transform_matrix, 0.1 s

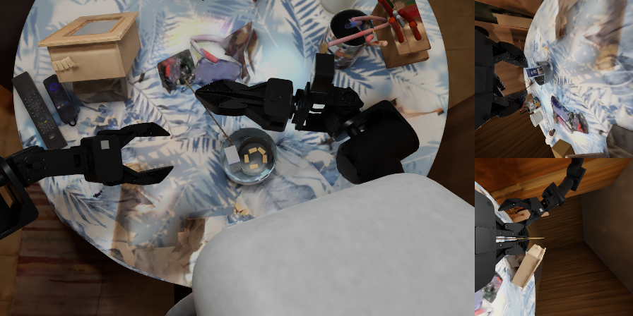R 397 104 273, 20 98 1, 96 -20 -21, 1. L 315 183 186, 21 -71 -67, 96 3 28, 60. Camera 147 53 870, 21 -1 -98, -6 -100 0
right matrix: 0.204 0.958 0.202 0.397 -0.047 -0.197 0.979 0.104 0.978 -0.209 0.005 0.273; gripper: 0.001
left matrix: 0.180 0.960 0.215 0.315 0.699 0.029 -0.715 0.183 -0.692 0.279 -0.665 0.186; gripper: 0.060

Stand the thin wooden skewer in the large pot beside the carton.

right matrix: 0.199 0.958 0.207 0.399 -0.046 -0.202 0.978 0.103 0.979 -0.204 0.004 0.274; gripper: 0.000
left matrix: 0.180 0.960 0.215 0.315 0.699 0.029 -0.714 0.183 -0.692 0.279 -0.666 0.186
